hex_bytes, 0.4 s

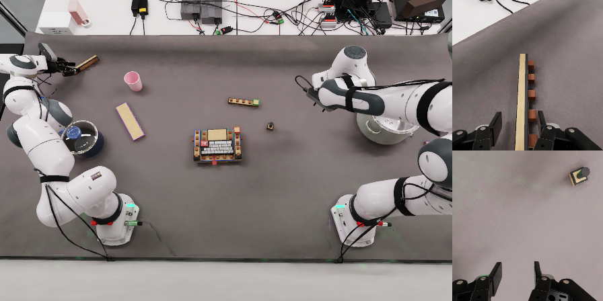R 408 1041 587, 0 100 0, -74 0 68, 44. L -830 1180 914, 54 70 47, 65 0 -76, 49. Camera 1214, -1 94 34, 100 1 0

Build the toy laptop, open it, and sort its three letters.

8008008008008008008268017FF80180980A7F1ECE
